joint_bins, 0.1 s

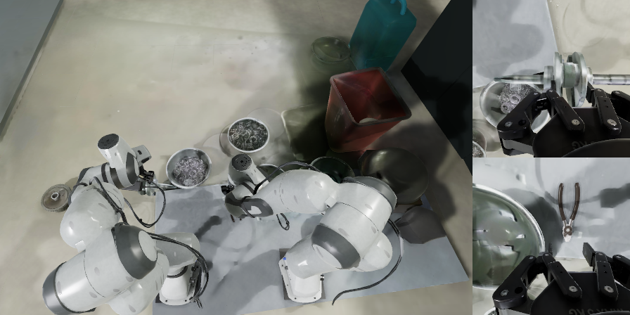R joints 28 -12 17 -160 5 154 30, 290 10 117, 8 5 -100, -20 98 3, 53. L joints 5 -29 23 -161 12 135 26, 327 416 181, 4 -2 -100, 14 99 -2, 47. Camera -157 24 1217, 50 -1 -87, -2 -100 0

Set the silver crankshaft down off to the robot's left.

126 132 132 127 122 132 136 155 129 136 132 132 126 132 129 18
